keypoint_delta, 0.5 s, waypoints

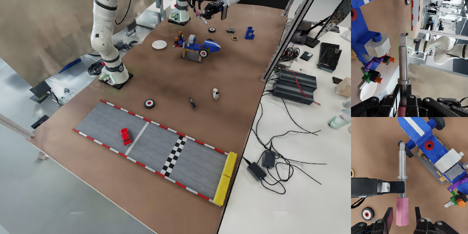R 155 548 1354, 22 97 5, -88 22 -43, 40. L 191 585 1330, -87 25 -42, -13 -95 -29, 14. Camera 869, -1 83 56, 100 2 0

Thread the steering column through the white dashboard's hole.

R505523506502498501510500506 L500500500502513504499488496
